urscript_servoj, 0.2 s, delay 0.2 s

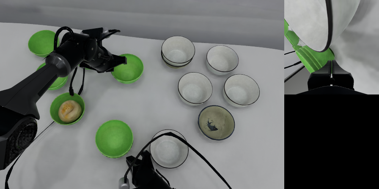R joints 51 132 -38 8 -55 -60, 257 34 46, 56 60 -58, -70 -3 -71, 0. L joints -15 145 -116 -5 47 -19, 544 140 84, 31 -16 -94, -10 97 -20, 3. Camera 163 -7 751, 40 4 -91, 11 -99 0
servoj([0.8958, 2.3104, -0.6645, 0.1446, -0.9591, -1.0477]) # right
rq_move(255) # right
servoj([-0.2578, 2.5244, -2.0226, -0.0812, 0.8178, -0.3388]) # left
rq_move(247) # left

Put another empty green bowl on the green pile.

servoj([-0.2788, 2.2678, -1.7257, -0.1643, 0.7481, -0.1951]) # left
rq_move(255) # left
